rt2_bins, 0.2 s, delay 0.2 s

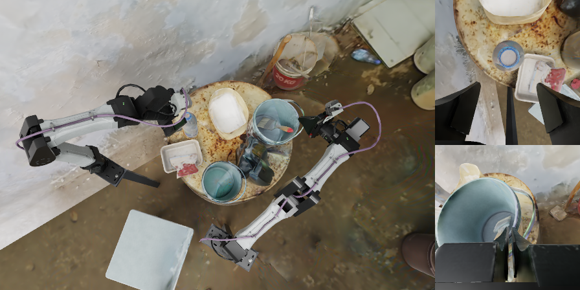R 561 -302 207, 35 90 -27, 84 -43 -32, 3. L 306 111 239, 50 -37 -78, -59 -81 0, 87. Camera 113 -195 1194, 19 12 -98, 51 -86 -1

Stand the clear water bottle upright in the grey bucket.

0 128 128 128 128 128 128 248 128 128 128 128 128 128 0
